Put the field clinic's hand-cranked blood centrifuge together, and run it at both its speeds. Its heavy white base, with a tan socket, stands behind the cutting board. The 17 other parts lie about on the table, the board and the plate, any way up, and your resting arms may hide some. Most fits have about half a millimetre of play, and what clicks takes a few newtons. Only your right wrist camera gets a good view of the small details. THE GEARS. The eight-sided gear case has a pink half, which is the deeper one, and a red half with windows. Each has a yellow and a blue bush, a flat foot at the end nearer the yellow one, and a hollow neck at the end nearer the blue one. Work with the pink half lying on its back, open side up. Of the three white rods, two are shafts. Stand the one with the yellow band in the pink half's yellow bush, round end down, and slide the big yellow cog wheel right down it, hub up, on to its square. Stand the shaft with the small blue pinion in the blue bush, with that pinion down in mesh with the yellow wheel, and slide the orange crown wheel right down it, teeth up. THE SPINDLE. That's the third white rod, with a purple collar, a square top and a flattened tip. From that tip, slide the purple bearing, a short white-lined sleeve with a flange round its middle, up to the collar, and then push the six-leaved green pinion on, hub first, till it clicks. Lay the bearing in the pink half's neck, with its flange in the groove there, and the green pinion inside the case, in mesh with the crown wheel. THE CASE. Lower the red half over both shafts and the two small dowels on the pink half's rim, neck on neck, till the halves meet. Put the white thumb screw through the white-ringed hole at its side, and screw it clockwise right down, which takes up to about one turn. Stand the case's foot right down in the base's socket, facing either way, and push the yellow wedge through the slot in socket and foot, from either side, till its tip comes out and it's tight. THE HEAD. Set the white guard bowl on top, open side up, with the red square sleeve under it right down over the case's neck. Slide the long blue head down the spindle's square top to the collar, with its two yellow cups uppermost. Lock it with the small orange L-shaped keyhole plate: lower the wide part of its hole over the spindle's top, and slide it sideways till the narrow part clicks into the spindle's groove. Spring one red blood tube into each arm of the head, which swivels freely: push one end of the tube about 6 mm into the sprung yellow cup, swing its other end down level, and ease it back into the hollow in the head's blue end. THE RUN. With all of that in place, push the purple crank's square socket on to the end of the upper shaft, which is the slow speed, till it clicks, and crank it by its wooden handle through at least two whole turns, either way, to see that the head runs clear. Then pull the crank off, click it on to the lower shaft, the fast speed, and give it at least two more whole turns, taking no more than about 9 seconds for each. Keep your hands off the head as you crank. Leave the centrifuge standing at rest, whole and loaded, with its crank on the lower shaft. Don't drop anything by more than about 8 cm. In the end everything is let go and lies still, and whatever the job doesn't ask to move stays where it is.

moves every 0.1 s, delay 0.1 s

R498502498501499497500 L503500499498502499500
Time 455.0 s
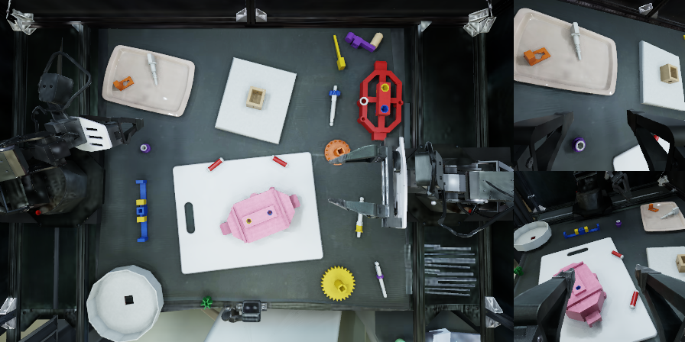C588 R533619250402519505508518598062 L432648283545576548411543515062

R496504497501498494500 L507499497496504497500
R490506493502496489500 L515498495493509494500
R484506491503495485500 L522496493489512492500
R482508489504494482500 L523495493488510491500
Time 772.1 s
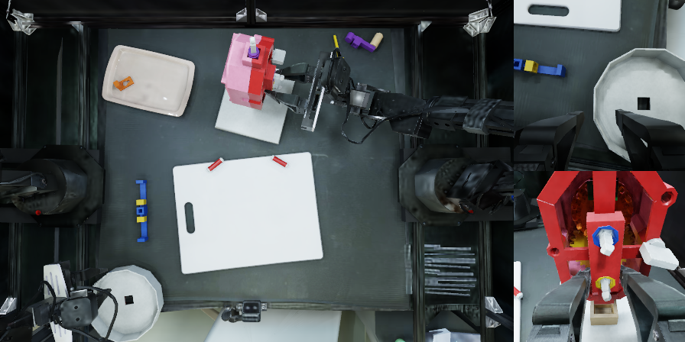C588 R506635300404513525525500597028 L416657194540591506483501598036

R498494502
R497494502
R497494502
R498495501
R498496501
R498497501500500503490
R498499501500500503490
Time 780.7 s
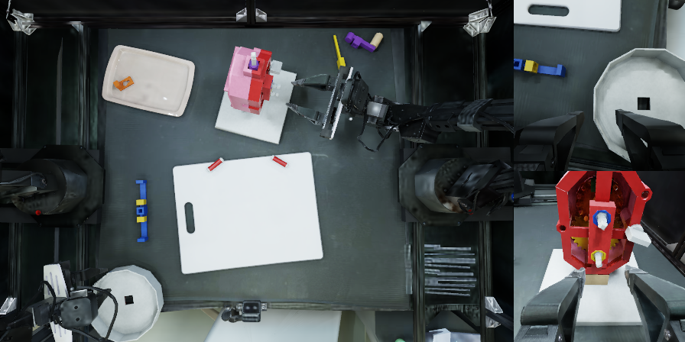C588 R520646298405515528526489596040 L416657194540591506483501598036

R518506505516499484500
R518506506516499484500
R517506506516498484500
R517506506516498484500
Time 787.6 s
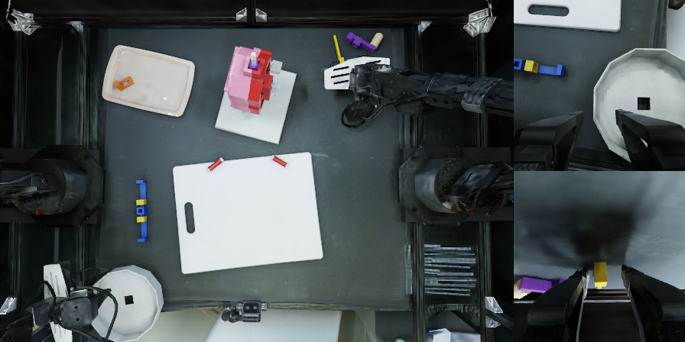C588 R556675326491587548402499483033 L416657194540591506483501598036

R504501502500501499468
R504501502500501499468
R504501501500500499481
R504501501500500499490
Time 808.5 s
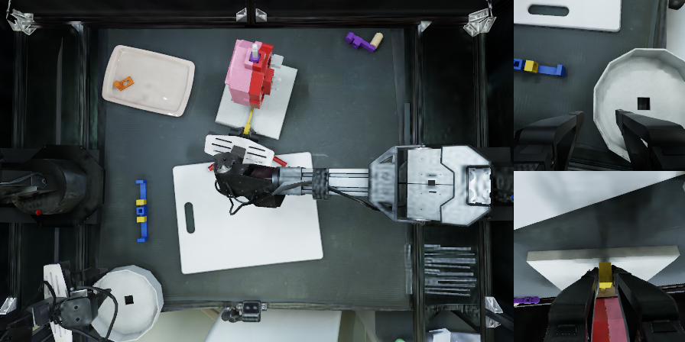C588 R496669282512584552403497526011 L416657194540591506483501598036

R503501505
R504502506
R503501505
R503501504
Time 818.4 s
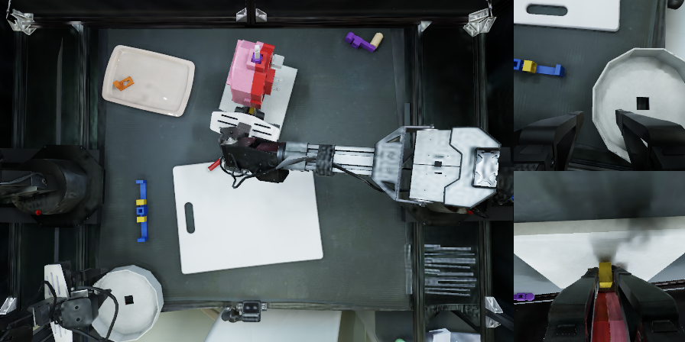C588 R500669295513584553404498527014 L417657193540591506483501599036

R497501493500500500509 L506517507
R495500488 L506517506
R492500482 L505515505
R489500475 L504513504
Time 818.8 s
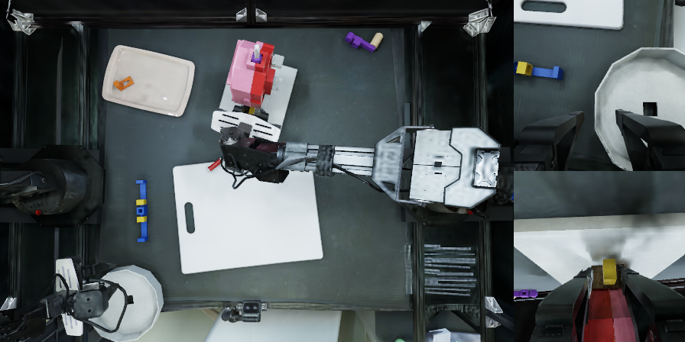C588 R501669295515583554404499529025 L418662195541591506483501599036

R490502476499499502492 L504511503
R491504480499499502492 L503511503
R493504487498499501484 L503509503
R495504491498499501488 L502508503
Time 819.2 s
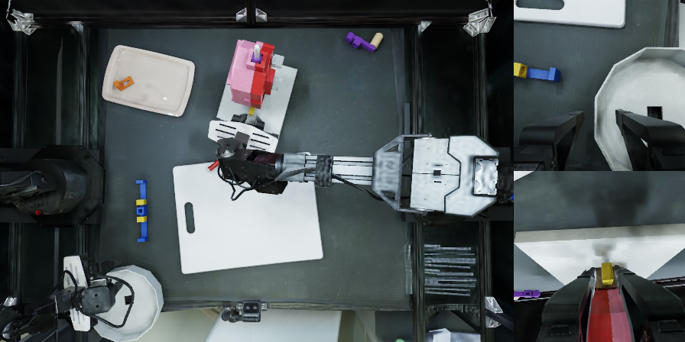C588 R499668289514583554404498529011 L420666195541591506483501599036

R495505493498499501490 L501506504
R496505493 L501504503
R496504497 L500503504
R497504500 L500502504
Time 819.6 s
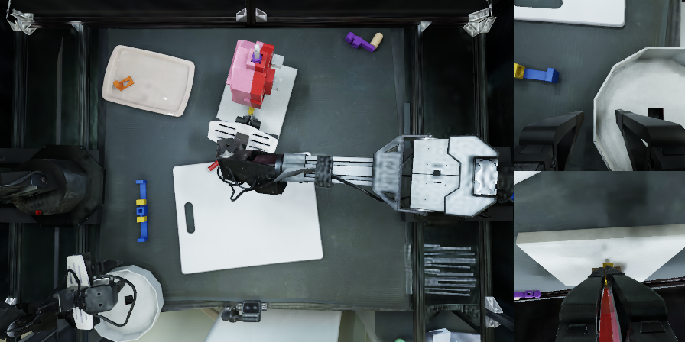C588 R499668289514583554404498529000 L420667195541591505484501599036

R498504503 L500502503
R499504505 L500502503
R499504505 L500502503
R500503508 L500502503
R500503511 L500502503
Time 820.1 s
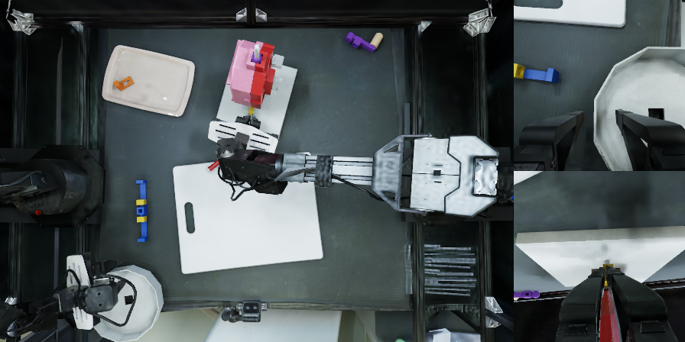C588 R499668289514583553404498528000 L420667195541591505483501599036

R501503512 L500502503
R501502513 L500502503
R501501515 L500502503
R501500515
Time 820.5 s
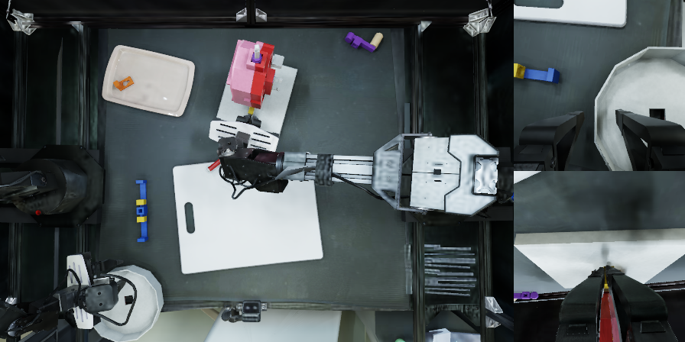C588 R499669290514584553404499527000 L420667195541591506483501599036

R501500514
R501500514
R501500514
R501500514
R501500514
R501500514
R501500514
R501500514
R501500514
R501500514
R501500514
R501500514
R501500513
R501500513
R501500514
R501500513
R501500514
R501500512 L500500500500501500464
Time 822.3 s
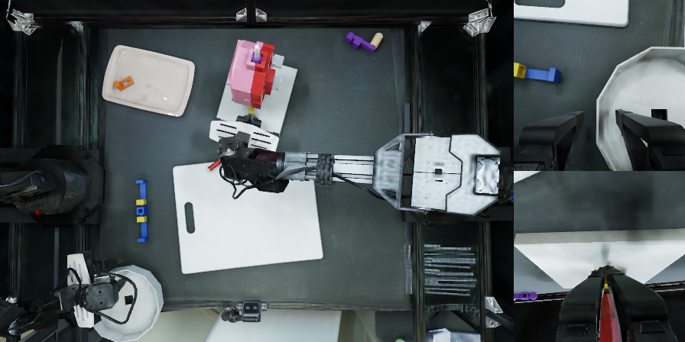C588 R499669290513584553403499526000 L420667196541591506483501599036

R500499509 L500500500500501500464
R499499504 L500499499500500500478
R499498498
R498497493500501500514
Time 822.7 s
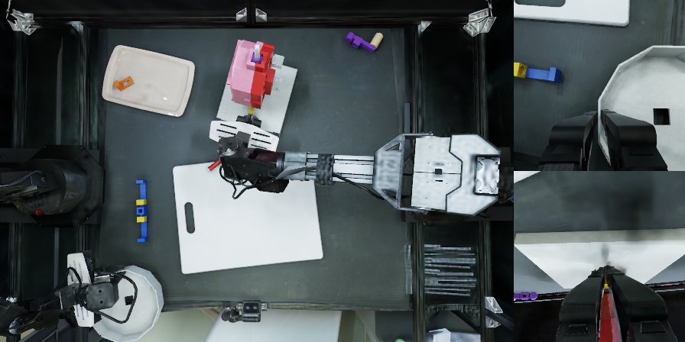C588 R499669290513584553404499526000 L420667196540591506483501599002

R496495487500500500509
R493492484500499501540
R492491483499499502539
R491490483499499502527
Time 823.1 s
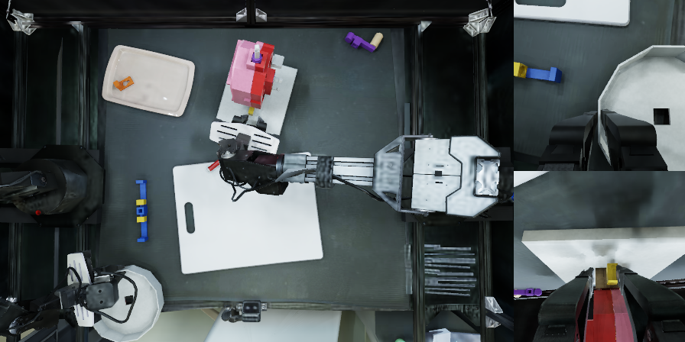C588 R500668288516583554404500528031 L420667196540591506483501599002

R491490485499499503508
R492492488499499503500
R491492488499499503500
R492491488
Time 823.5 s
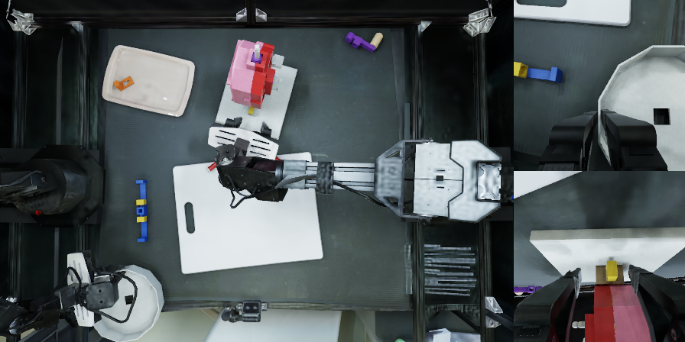C588 R500666286516583554404501527048 L420667196540591507482501598002

R491490487499499503500
R492490487498499503500
R492492489498499503500
R493494491499499503500
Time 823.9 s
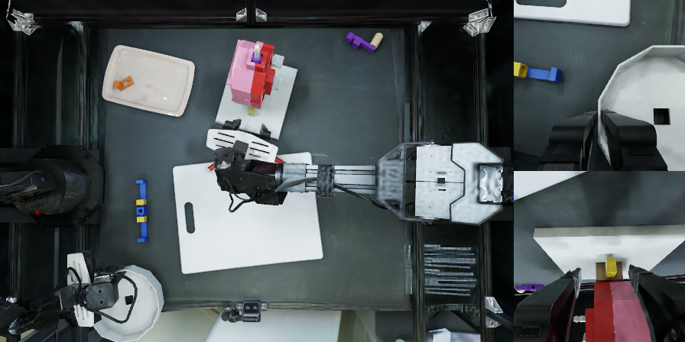C588 R499664285516583554404500528048 L420667196540591507483501598002

R493496492
R493496492
R493496492
R494496493
R494496493
R494497493
R495498495
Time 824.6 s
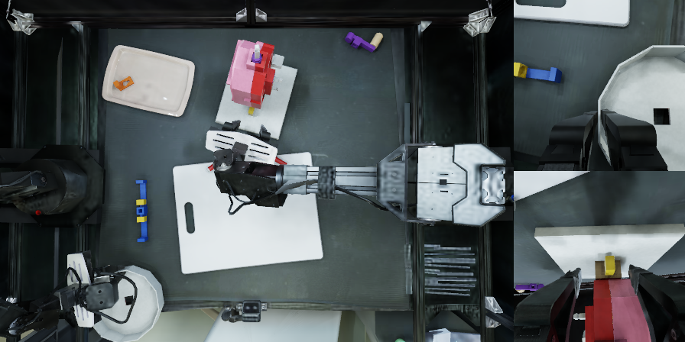C588 R499663284515583554404500527048 L420667196540591506483501598002

R495498495
R495498495
R496498495
R496498495
R497499496
R497499497
R497499497
R497499497
R498499497
R498499497
R498499497
R498499498
R498499498
R498499498
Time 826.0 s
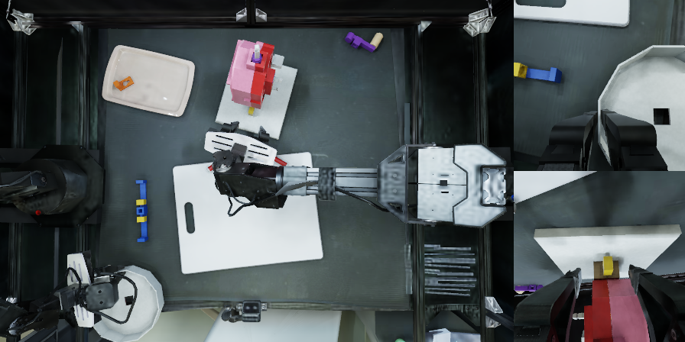C588 R498663283514583553404499527048 L420667196540591506483501598002

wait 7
R505497498498501502500 L500494501
R509495497496502504500 L500489501
R519490496493505508500 L501476503
R528488496491507511500 L503466506500498500498
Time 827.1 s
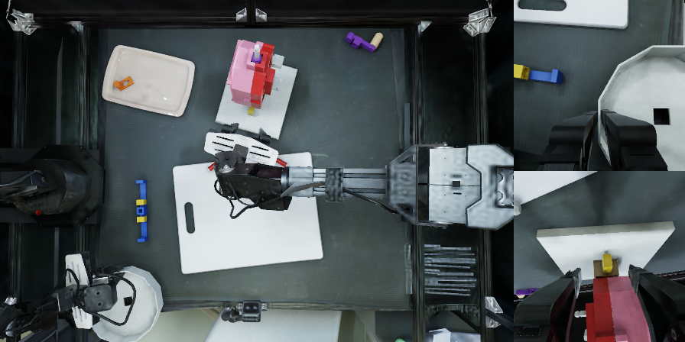C588 R499660280509586549404494529048 L420664196541591506484500599002

R531486499490508513505 L508465515499494500498
R531487502490508512505 L513469524499491500498
R526491503491507509500 L514476525499491500498
R524493502492507508500 L516479527500490500498
